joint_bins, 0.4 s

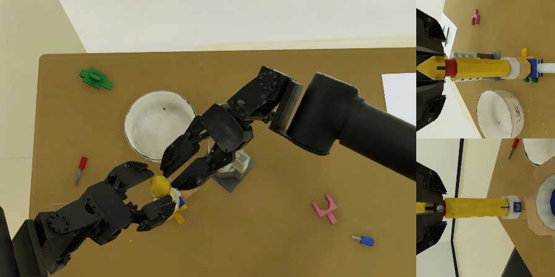R joints -64 -40 83 -89 141 3 -67, 343 27 242, -46 74 -49, -85 -52 0, 13. L joints -54 71 -71 -144 -100 -42 -20, 325 56 251, 38 -60 -70, 85 53 0, 45. Camera 154 -16 1156, 27 -3 -96, -10 -100 0

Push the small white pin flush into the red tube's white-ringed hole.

127 125 127 128 125 128 125 38 127 137 130 122 132 129 130 145
